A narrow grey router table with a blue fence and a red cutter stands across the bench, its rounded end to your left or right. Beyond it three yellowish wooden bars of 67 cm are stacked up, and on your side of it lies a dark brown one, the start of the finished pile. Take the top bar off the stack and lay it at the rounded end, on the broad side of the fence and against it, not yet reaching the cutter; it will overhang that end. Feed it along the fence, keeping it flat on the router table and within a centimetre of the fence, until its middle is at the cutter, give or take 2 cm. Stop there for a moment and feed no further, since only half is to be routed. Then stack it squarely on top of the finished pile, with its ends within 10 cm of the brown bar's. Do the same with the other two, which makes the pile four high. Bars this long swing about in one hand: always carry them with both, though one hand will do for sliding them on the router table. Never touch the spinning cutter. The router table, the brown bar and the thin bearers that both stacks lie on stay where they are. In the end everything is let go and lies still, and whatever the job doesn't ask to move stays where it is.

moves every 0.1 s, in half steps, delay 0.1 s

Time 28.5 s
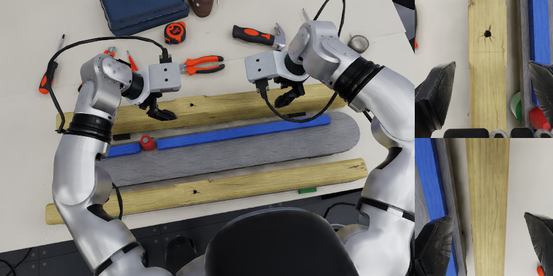C573 R536644323483599499486499599065e566592286 L483643315556582510515502401065e455606265

L502496500
hold
hold
hold
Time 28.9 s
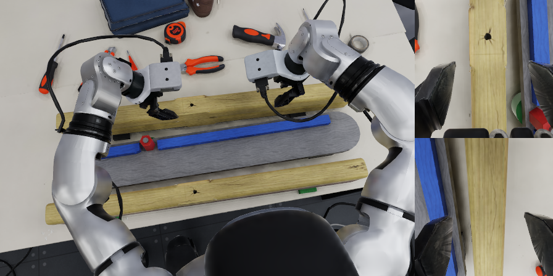C573 R535643323483598499486498599065e566592286 L483643315556582510514502401065e455606265

hold
R500502500 L498504500
R500506500 L498508500498500500500
R500522498498500500500 L500522500496500499500
R500536498494500499500 L500536500494500499500
R499546496494500499500 L498546498494502501500
